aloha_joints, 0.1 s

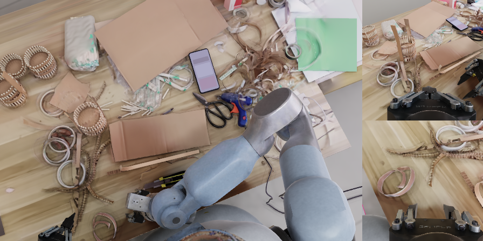R joints -11 66 -77 110 87 -27 55, 271 98 47, 30 36 -89, 77 -63 1, 52. L joints 107 -54 -55 -127 -12 23 46, 299 232 194, 53 -53 -66, -74 -67 -5, 0. Camera 106 4 1322, 25 -13 -96, -47 -88 0
[1.875, -0.935, -0.954, -2.211, -0.203, 0.399, 0.795, 0.00, -0.194, 1.154, -1.344, 1.915, 1.523, -0.480, 0.963, 0.50]

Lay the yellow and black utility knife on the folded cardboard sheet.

[1.765, -0.806, -0.800, -2.145, -0.178, 0.364, 0.816, 0.00, -0.090, 1.063, -1.431, 1.972, 1.499, -0.468, 0.861, 0.50]
